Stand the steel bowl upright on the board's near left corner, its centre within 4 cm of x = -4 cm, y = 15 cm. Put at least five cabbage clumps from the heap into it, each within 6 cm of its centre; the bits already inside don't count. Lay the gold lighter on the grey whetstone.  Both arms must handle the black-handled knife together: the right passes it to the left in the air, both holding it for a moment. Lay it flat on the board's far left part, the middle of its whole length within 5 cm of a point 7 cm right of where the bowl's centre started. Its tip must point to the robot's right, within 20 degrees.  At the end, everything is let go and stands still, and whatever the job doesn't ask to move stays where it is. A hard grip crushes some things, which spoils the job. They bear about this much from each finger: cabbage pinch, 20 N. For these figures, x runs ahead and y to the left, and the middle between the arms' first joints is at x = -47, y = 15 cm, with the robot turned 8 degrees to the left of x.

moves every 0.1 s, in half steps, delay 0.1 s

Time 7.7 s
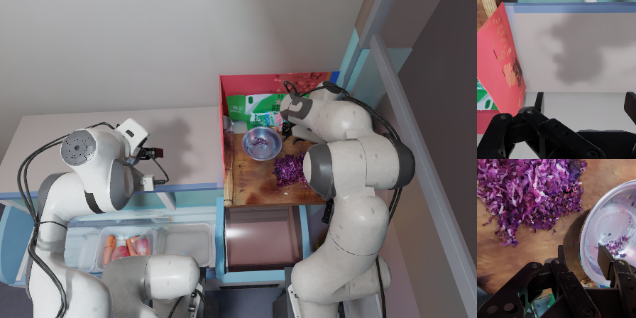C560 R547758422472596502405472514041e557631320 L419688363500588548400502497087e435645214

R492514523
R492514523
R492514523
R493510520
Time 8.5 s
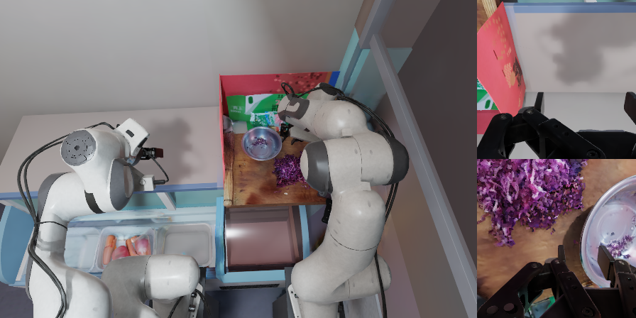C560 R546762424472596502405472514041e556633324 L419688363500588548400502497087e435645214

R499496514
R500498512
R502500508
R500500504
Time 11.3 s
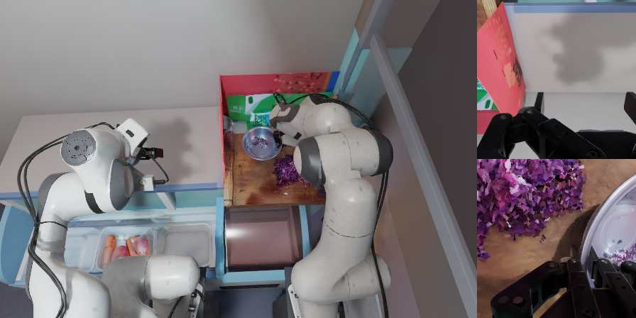C560 R539777427470595504406470513013e554641332 L419688363500588548400502497087e435645214

R502500496
R502500496
R501474486
R501448477
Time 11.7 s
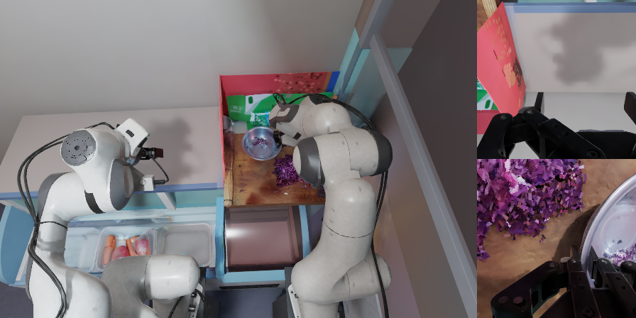C560 R539777427470595504405470513013e554641332 L419688363500588548400502497087e435645214

R496436449
R490428423
R490434414
R489450400
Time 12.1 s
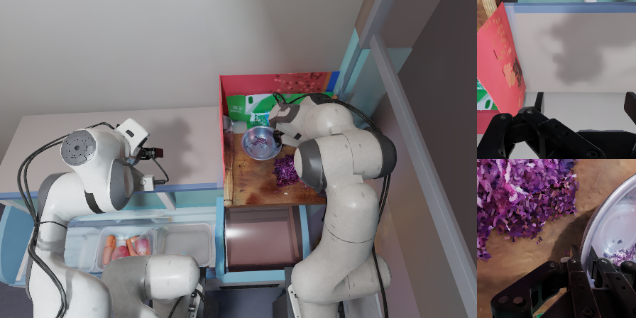C560 R538771423470595505405470513013e554637327 L419688363500588548400502497087e435645214

R491466392
R490478386
R489482384
R485482384
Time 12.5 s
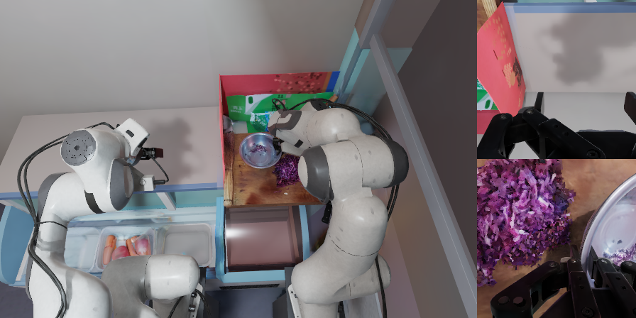C560 R536768410471596503405470513013e554630319 L419688363500588548400502497087e435645214

R482480388
R482478388
R483476390
R484476392
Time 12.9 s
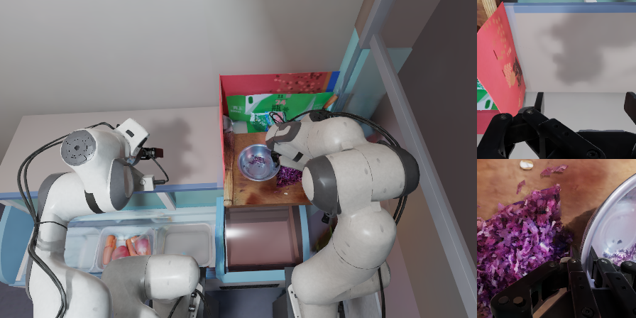C560 R534769395471596502405471514013e554625310 L419688363500588548400502497087e435645214

R489476421
R492490433505500501490
R494502446505498501490
R495510450505498501490
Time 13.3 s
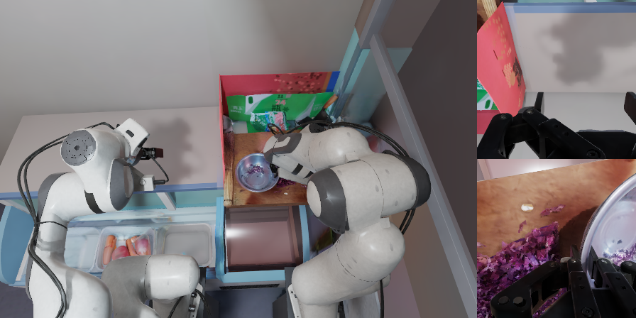C560 R532769383471596502406471515013e555622302 L419688363500588548400502497087e435645214

R496508465505498501490
R496510477507498501490
R499510489507498501490
R499512494507498501490
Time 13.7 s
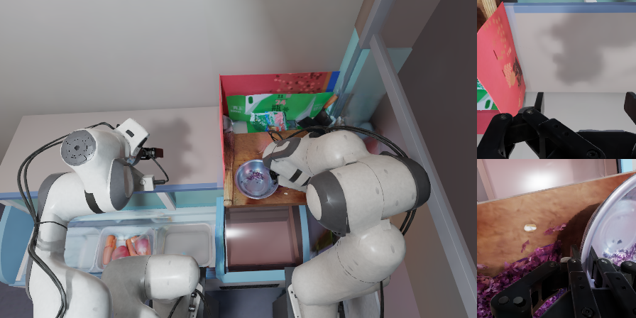C560 R531772377470595502406470515013e554622302 L419688363500588548400502497087e435645214

R498514497
R499514498
R498516501
R499516503
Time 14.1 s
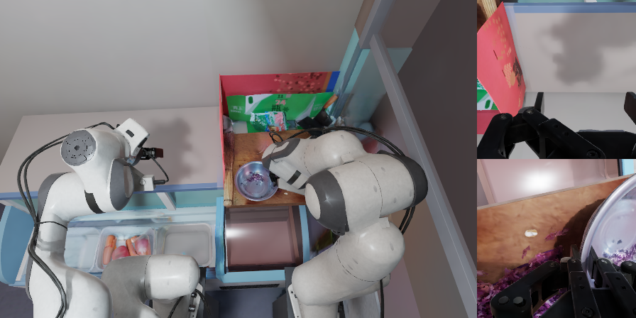C560 R531774376470595503406470515013e554622303 L419688363500588548400502497087e435645214

R499518505
R499514507
R498510508
R497504511
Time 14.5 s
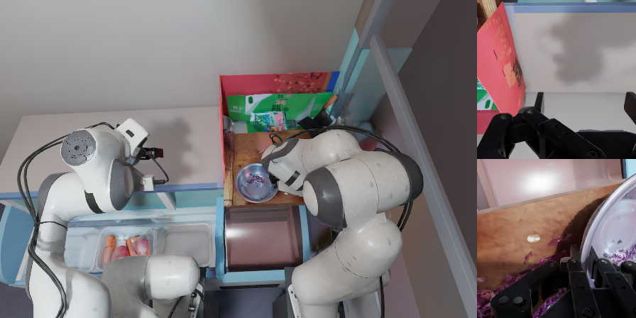C560 R531776375470595503406470515013e553623305 L419688363500588548400502497087e435645214

R497502511
R497502511
R497502511
R499502510
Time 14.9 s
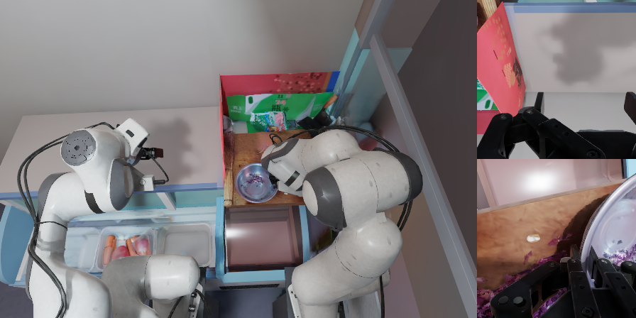C560 R531777375470595504406470514013e553623305 L419688363500588548400502497087e435645214

R500500509
R503500505
R504500502
hold
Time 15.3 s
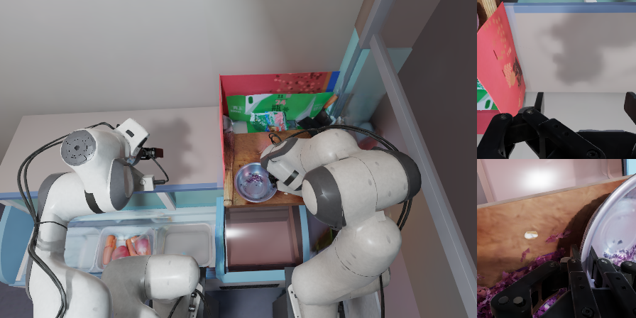C560 R531777376470595505406470513013e553623306 L419688363500588548400502497087e435645214

hold
hold
hold
R500500500499500498527
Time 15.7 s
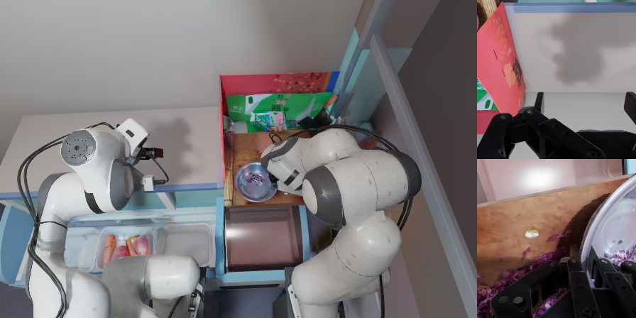C560 R531777376470595505406470513013e553624306 L419688363500588548400502497087e435645214

R500500500499500498527
R500500500499500498527
R501500497497500499517
R501500497497500499508
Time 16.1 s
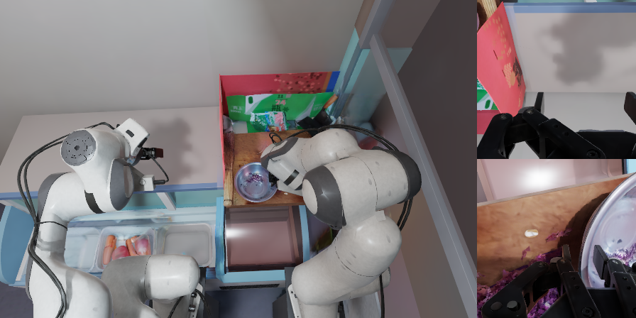C560 R531777377470595505406470513036e553624306 L419688363500588548400502497087e435645214

hold
hold
hold
hold
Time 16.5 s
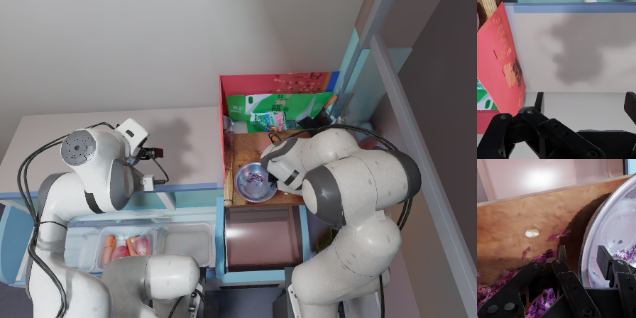C560 R531777377471595504405470513040e553624306 L419688363500588548400502497087e435645214

hold
hold
R496500498
R505470497
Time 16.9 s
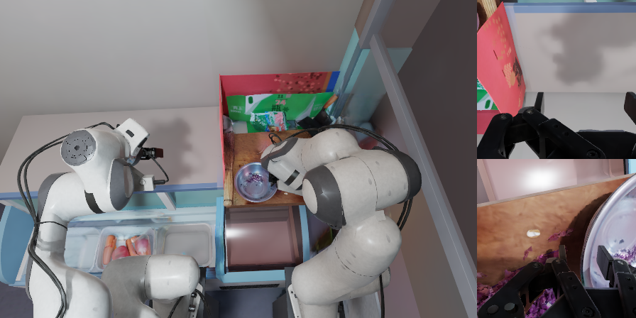C560 R532777377471596504405470514040e553623305 L419688363500588548400502497087e435645214

R516440496
R530410499500506500500
R538386502501512497500
R541402504499526494460
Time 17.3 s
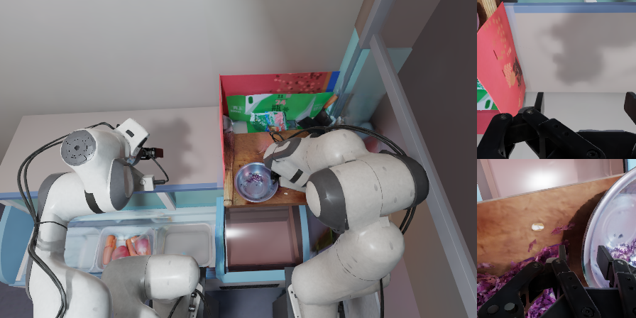C560 R534772378472596502405472515040e555622302 L419688363500588548400502497087e435645214

R542428506497538490460
R542458508495544487464
R541476511491546484473
R541484516491548484483
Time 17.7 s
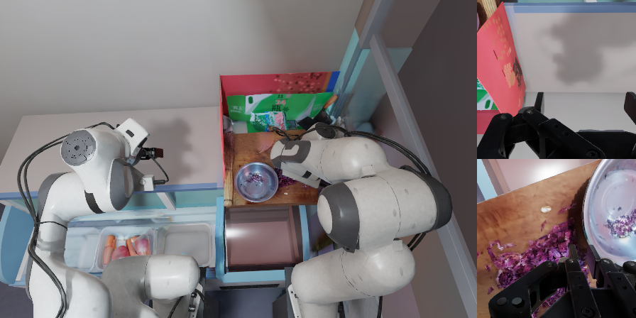C560 R541761381478597505408478532012e558619293 L419688363500588548400502497087e435645214

R539484524491548484492
R537480529491550484500
R534480531490548487500
R523486524492534491500
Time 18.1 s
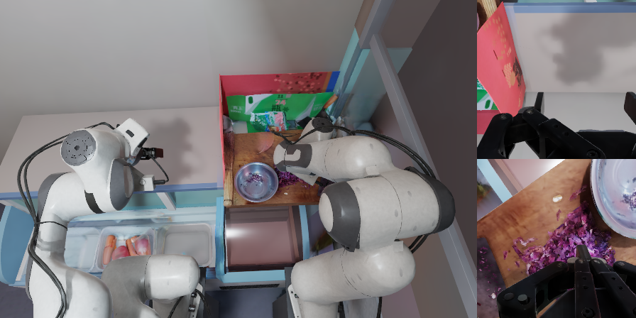C560 R548760384488599505417488555000e559619292 L419688363500588548400502497087e435645214

R520490523493530492500
R516494521493526492500
R516496521493526492500
R513496518494522494500
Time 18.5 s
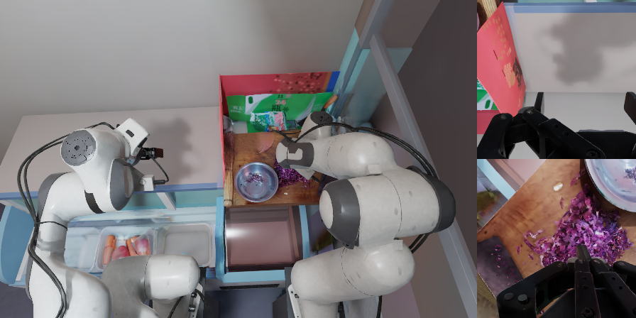C560 R552758387494600503427493568000e559619293 L419688363500588548400502497087e435645214

R511498519494518494500
R510498517494516494500
R512498516496516493500
R512496516496518493500
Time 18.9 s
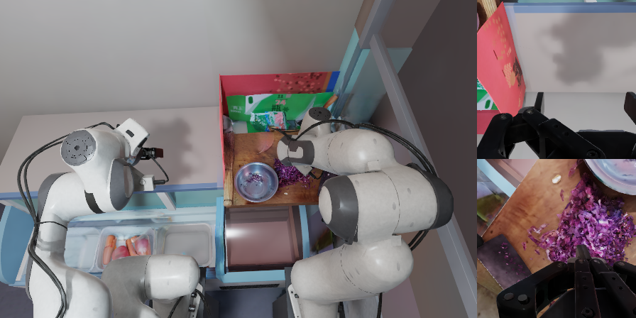C560 R554757390498600502435497576000e559620295 L419688363500588548400502497087e435645214

R507498512496512498500
R500498509497506499500
R499500505
R495500503
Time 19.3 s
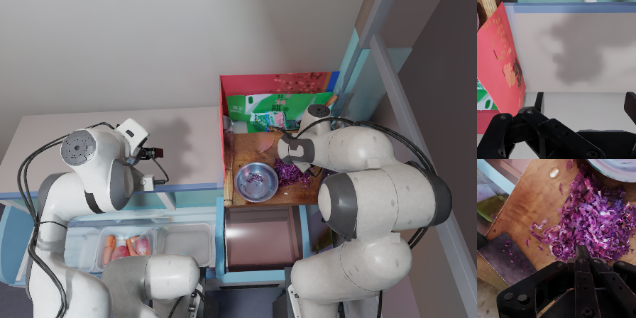C560 R556757391500600501440499580000e559620296 L419688363500588548400502497087e435645214

R497500502
R497500502
R495500503
R497500502
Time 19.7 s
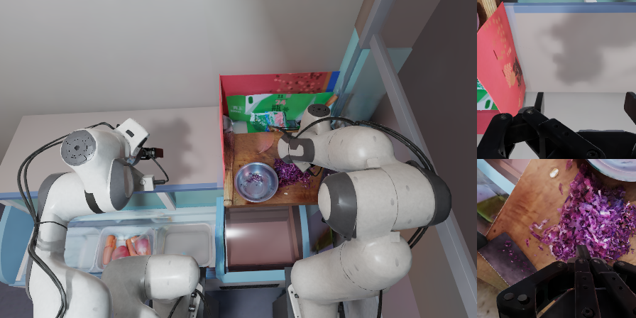C560 R556757391500600500440500580000e559620297 L419688363500588548400502497087e435645214

R496500500
R496500500
hold
hold
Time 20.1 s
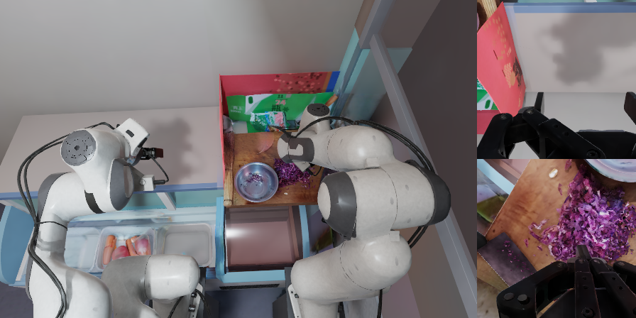C560 R555757391500600500440500580000e559620297 L419688363500588548400502497087e435645214

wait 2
R499524482
R497548463
R497554458
R497566451
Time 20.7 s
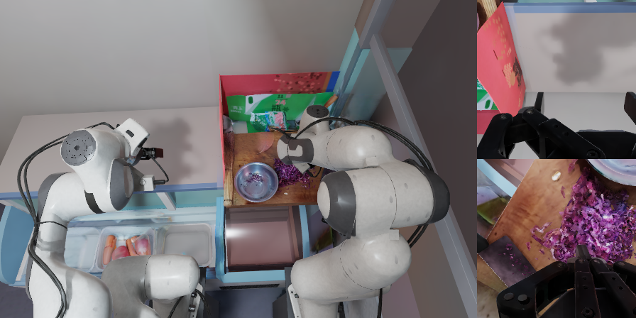C560 R555760389500600498440501580000e559620298 L419688363500588548400502497087e435645214

R497572446504502500500
R497576442
R498560453
R497558463
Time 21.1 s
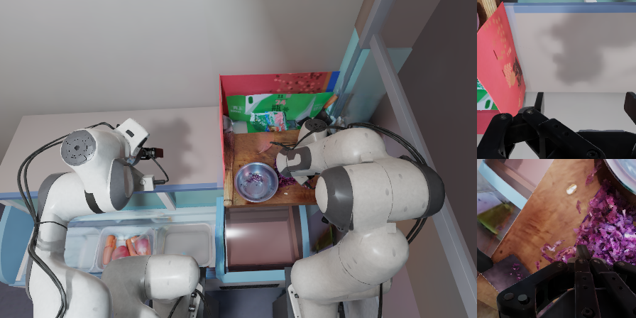C560 R555770382500600498440502580000e559622301 L419688363500588548400502497087e435645214

R498554476504502500500
R497552483506502499500
R498544488
R498540492
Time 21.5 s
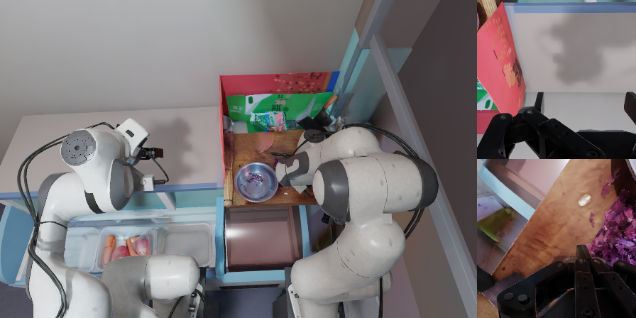C560 R555777378500600498440502580000e559623306 L419688363500588548400502497087e435645214

R499534494
R498528497
R499524498
R499522498
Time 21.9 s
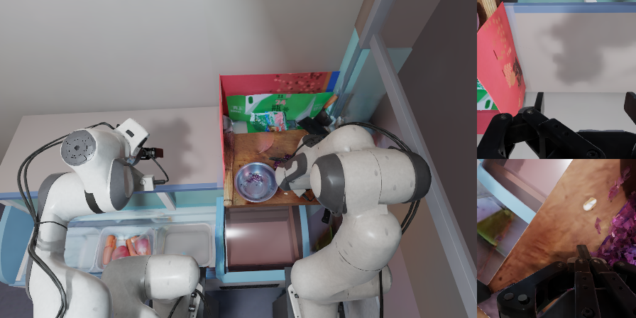C560 R555782377500600498440502580000e558625310 L419688363500588548400502497087e435645214

R498520501
R498520501
R498518501
R499512503
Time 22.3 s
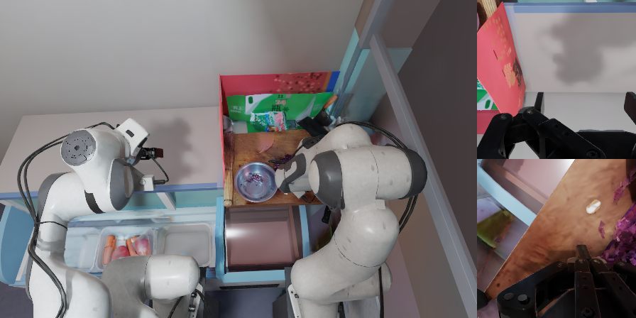C560 R555785377500600498440502580000e558626313 L419688363500588548400502497087e435645214

R498508504
R498506504
R499506503
R499506503
R499506503
R498506501
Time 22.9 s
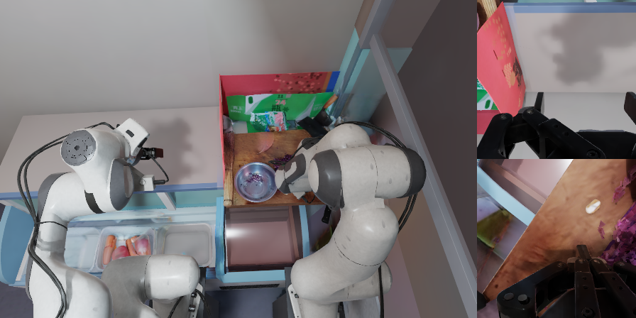C560 R555786377500600499440501580000e558627313 L419688363500588548400502497087e435645214

R498506497
R500506496
R500500500
hold
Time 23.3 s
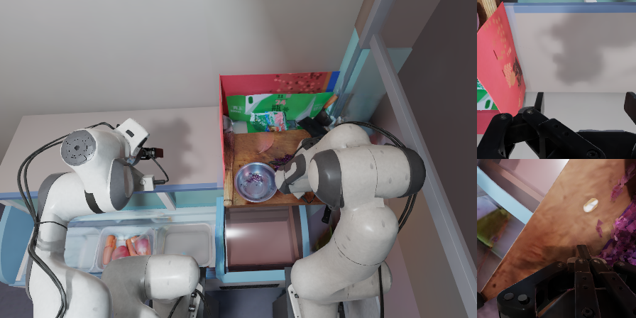C560 R555786378500600500440500580000e558627314 L419688363500588548400502497087e435645214

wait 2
R497492499
R497484499
R497484499
R497484499
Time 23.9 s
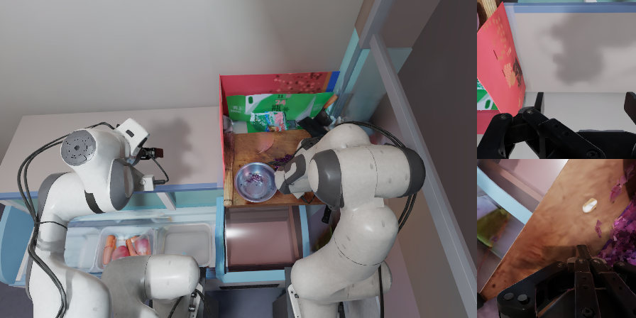C560 R555786378500600500440500580000e558627313 L419688363500588548400502497087e435645214

R500484500
R500484500
R500484500
R500484500
R500484500
R502486499
R501490495
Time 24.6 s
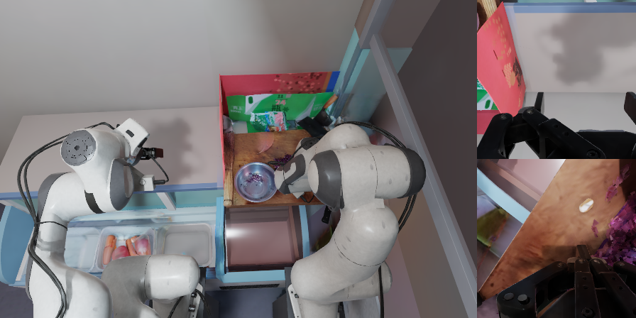C560 R554785379500600501440499580000e558627313 L419688363500588548400502497087e435645214

R502494492
R501498490
R501500493
R501502495
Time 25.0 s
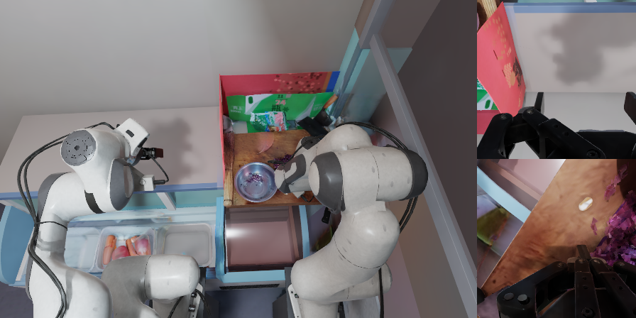C560 R554784378500600500440500580000e558626312 L419688363500588548400502497087e435645214

hold
hold
hold
hold
